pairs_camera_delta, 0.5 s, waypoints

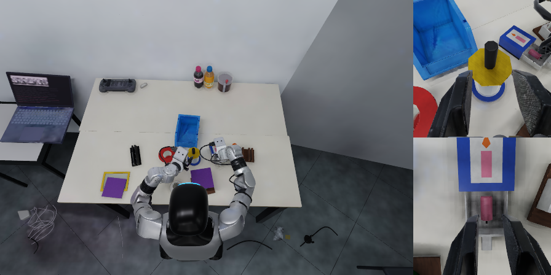R 67 102 1177, -11 17 98, 97 -21 14, 22. L -88 85 1074, 42 -40 81, 86 46 -22, 36. Camera 1129, 2 -48 -88

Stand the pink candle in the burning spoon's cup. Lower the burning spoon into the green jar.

R: position x=-5 y=+10 z=+20 rotation rx=+0.1 ry=-0.2 rz=+0.1 grip=+1 | L: position x=+21 y=-20 z=+37 rotation rx=-0.6 ry=-1.0 rz=-1.9 grip=+1
